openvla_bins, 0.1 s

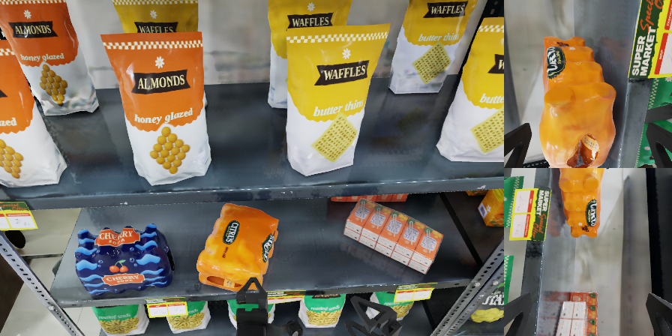R 223 320 800, -60 -50 63, -5 -76 -65, 100. L 5 305 859, 5 -47 88, 5 88 46, 99. Camera 869, -2 -73 -68

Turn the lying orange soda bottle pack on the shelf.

128 128 128 128 128 128 255 128 128 128 128 128 128 255
